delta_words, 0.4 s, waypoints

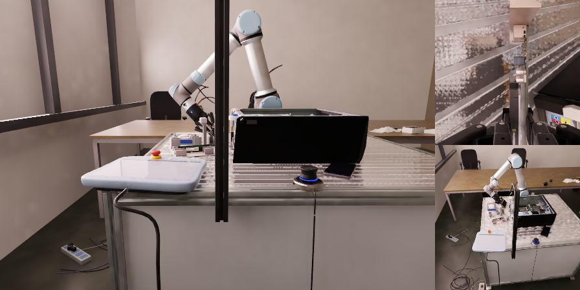R -22 209 1355, 66 71 -25, 66 -71 -24, 20. Camera 255, 0 20 98, 100 0 0

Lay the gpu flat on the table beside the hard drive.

R left 6 down 10 away 2 tipaway 0 open 20
